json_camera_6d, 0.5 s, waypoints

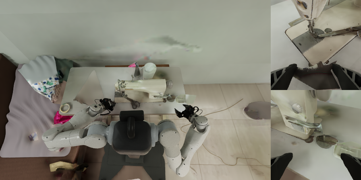R 371 151 1186, -36 -38 85, 90 -39 21, 82. L -214 111 1301, 45 -21 87, 77 58 -25, 61. Camera 1246, -1 -48 -88
{"right": {"position": [0.371, 0.151, 1.186], "rotation": [-0.251, -0.842, -0.478, 0.898, -0.387, 0.210], "gripper": 0.082}, "left": {"position": [-0.214, 0.111, 1.301], "rotation": [0.451, -0.785, -0.425, 0.773, 0.581, -0.253], "gripper": 0.061}}

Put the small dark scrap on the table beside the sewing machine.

{"right": {"position": [0.371, 0.151, 1.186], "rotation": [-0.251, -0.842, -0.478, 0.898, -0.387, 0.210], "gripper": 0.082}, "left": {"position": [-0.183, 0.144, 1.283], "rotation": [0.446, -0.788, -0.424, 0.735, 0.593, -0.328], "gripper": 0.045}}
